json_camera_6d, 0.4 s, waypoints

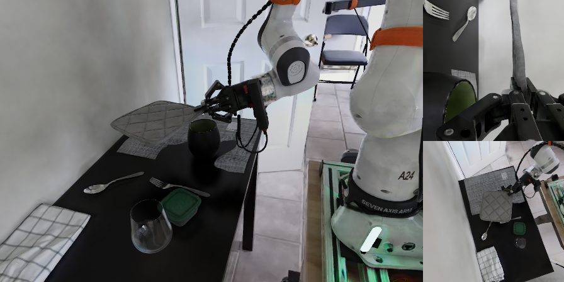R -37 -88 825, -95 31 6, -30 -84 -44, 6. Camera 551, -4 -84 -54
{"arm": {"position": [-0.037, -0.088, 0.825], "rotation": [0.085, 0.437, -0.895, -0.303, -0.845, -0.441], "gripper": 0.006}}

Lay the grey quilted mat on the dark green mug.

{"arm": {"position": [0.056, -0.084, 0.824], "rotation": [-0.169, 0.464, -0.870, -0.278, -0.869, -0.409], "gripper": 0.000}}
